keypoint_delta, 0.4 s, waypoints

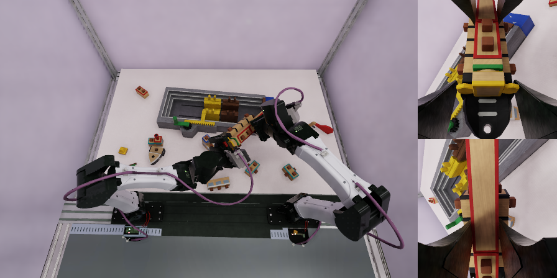R 161 730 458, -9 70 71, 50 65 -57, 31. L 67 737 389, 66 15 74, 51 63 -58, 74. Camera 935, -1 88 48, 100 2 0

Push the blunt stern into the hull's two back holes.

R501500501521520484489479519 L477508483497518498488501509
